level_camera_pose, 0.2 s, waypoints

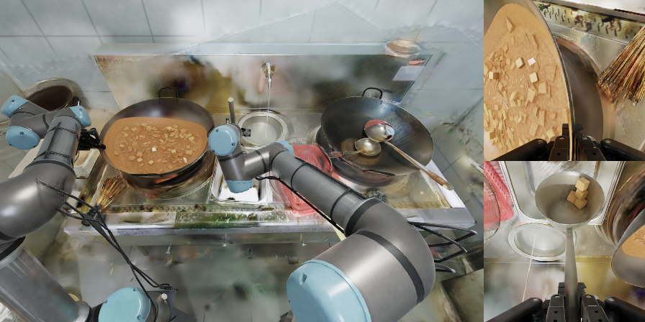R -25 604 651, 8 61 79, -100 4 7, 16. L -616 720 667, 43 88 22, -80 48 -36, 8. Camera 965, 0 77 63, 100 0 0
R494651413508561579400504507016 L346680417543588522420548464008

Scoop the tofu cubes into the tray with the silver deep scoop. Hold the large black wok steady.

R505671393498537593403476507000 L346680417543588522420548464000
